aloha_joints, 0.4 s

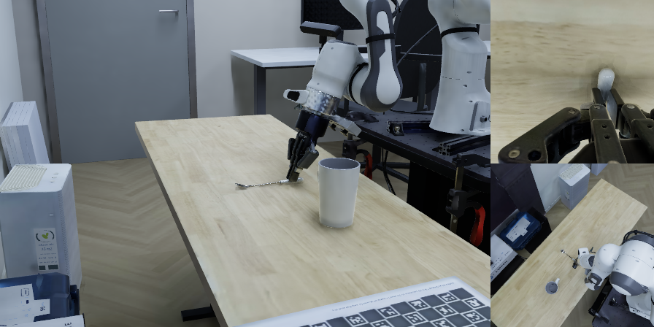R joints 3 39 -2 -146 2 205 3, 489 0 19, 34 -2 -94, 5 100 0, 11. Camera 1087 1243 466, -34 -89 -29, -94 35 0
[0.045, 0.677, -0.030, -2.546, 0.028, 3.584, 0.048, 0.12]

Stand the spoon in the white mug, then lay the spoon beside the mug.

[0.097, 0.541, -0.045, -2.569, 0.069, 3.409, 0.061, 0.01]
